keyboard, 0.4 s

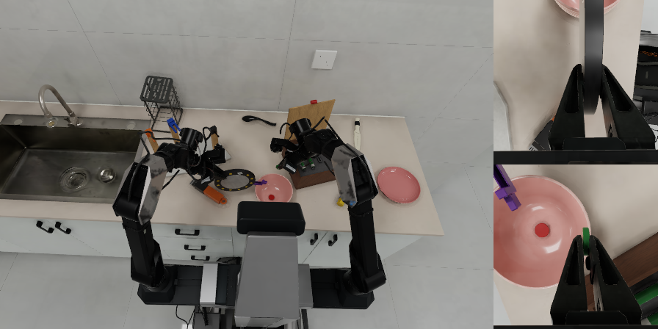R 144 896 556, -48 87 13, 31 3 95, 4. L -73 851 487, 70 71 7, 10 0 -99, 11. Camera 1051, 1 85 53, 100 -2 0

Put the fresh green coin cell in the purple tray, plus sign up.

R> a34 r7 s28 i1 q12 j2 x4 L> x11
